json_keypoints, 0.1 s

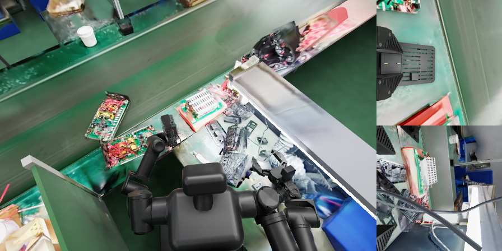R 265 -334 235, 93 27 -26, 27 -96 -4, 108. L 580 140 26, 64 13 -76, 20 -98 0, 35. Camera -132 48 1278, 49 -2 -87, -9 -100 -2
{"right": {"points": [153.9, -366.6, 266.2, 247.9, -272.7, 237.0, 282.3, -395.6, 232.1]}, "left": {"points": [502.6, 124.7, 117.0, 585.2, 113.1, 26.4, 574.4, 166.8, 26.2]}}

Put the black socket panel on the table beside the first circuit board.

{"left": {"points": [503.3, 124.0, 116.2, 587.9, 102.4, 25.7, 573.0, 176.5, 25.5]}}
